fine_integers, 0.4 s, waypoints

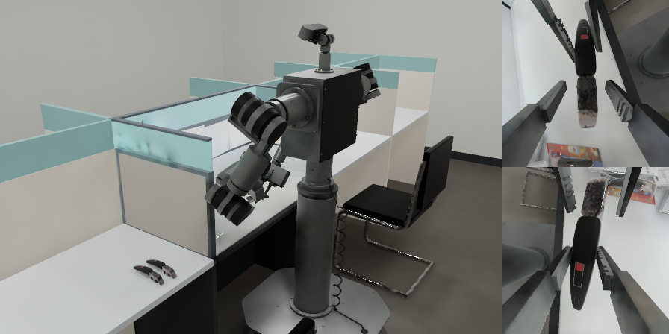R 263 30 116, 17 53 -83, 98 1 21, 26. L 269 83 127, 27 -53 -81, -87 23 -44, 45. Camera -761 1504 906, 55 -76 -34, -81 -59 0
26344,2966,11585,-19021,-20491,-7655,2627,26859,8290,12701,16490,-23988,9459,4513

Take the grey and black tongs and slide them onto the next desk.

26147,3242,11985,-19109,-20409,-7659,1623,26896,8282,12727,16489,-23987,9460,4567
